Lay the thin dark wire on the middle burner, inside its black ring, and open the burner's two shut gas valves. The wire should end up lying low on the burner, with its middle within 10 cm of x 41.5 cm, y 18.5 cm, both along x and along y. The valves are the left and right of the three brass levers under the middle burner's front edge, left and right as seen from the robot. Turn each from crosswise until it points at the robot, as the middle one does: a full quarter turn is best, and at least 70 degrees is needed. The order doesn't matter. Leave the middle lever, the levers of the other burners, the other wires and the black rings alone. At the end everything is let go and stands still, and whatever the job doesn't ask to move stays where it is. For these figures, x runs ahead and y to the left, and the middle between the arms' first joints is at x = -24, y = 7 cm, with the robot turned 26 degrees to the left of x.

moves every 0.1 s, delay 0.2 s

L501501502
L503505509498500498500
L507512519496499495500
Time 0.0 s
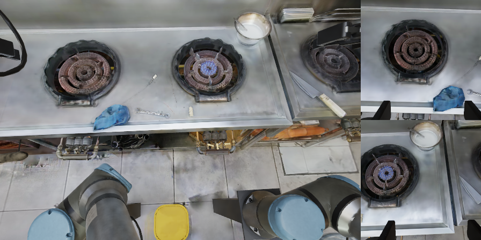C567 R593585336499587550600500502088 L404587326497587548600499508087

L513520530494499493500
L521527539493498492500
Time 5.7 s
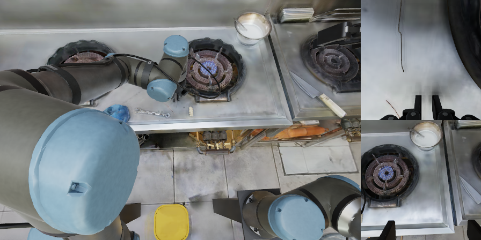C567 R593585336499587550600500502088 L501688354499600500597501525016

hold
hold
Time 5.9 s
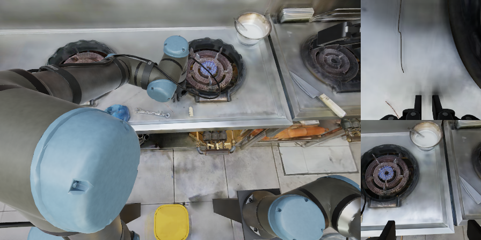C567 R593585336499587550600500502088 L501688354499600500597501525016

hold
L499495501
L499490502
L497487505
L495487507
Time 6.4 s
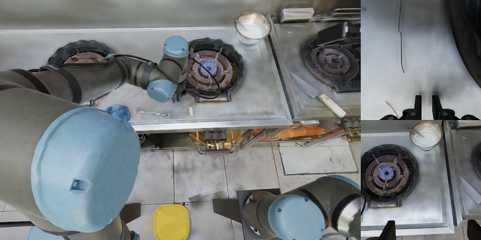C567 R593585336499587550600500502088 L501688354499600500597501525016

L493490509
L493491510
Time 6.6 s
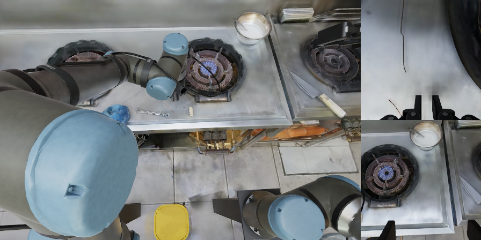C567 R593585336499587550600500502088 L500686355499600500597501525016

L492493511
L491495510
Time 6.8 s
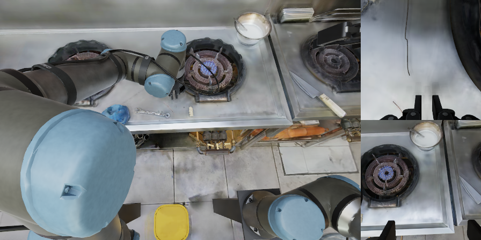C567 R593585336499587550600500502088 L499684356499600500597501525016

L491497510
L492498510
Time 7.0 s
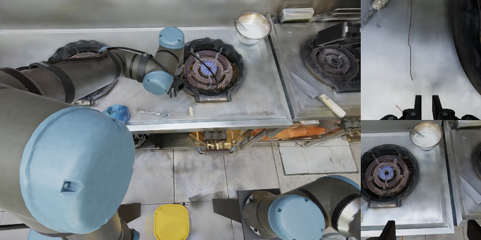C567 R593585336499587550600500502088 L497683358499600500597501525016

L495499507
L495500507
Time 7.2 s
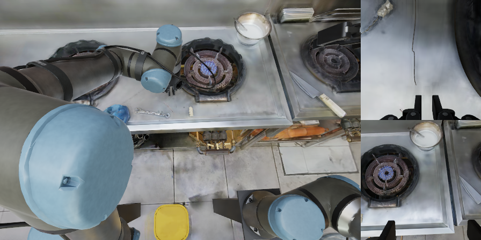C567 R593585336499587550600500502088 L496683360499600500597501525016

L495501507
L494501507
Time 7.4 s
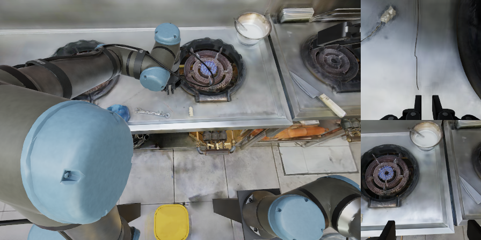C567 R593585336499587550600500502088 L495683361499600500597501525016

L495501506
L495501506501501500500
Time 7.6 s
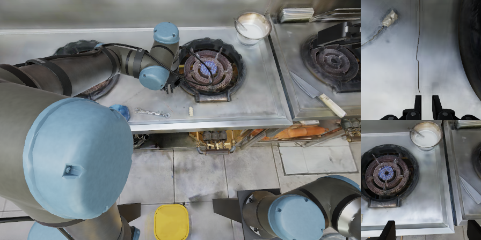C567 R593585336499587550600500502088 L494683362499600500597501525016

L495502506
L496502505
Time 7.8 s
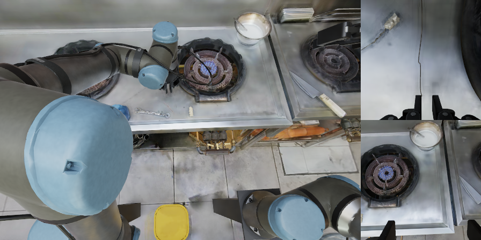C567 R593585336499587550600500502088 L493684363499600500597501525016

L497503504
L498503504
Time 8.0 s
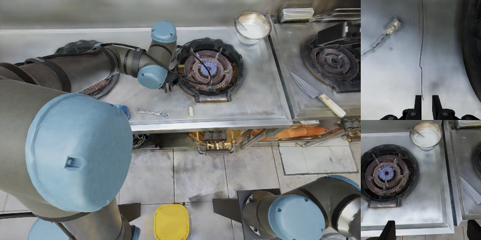C567 R593585336499587550600500502088 L492684364499600501597500524016

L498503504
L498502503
